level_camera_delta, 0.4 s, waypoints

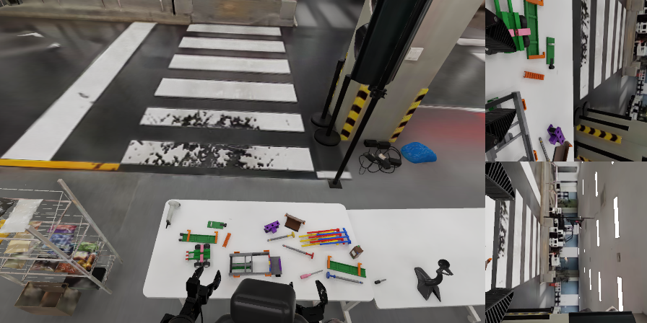R 293 1084 361, -8 -14 99, 100 2 9, 102. L -112 1215 434, 27 39 88, 96 -11 -24, 72. Camera 1398, 2 72 69, 100 -3 0

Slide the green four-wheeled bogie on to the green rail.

L463520544482541528498
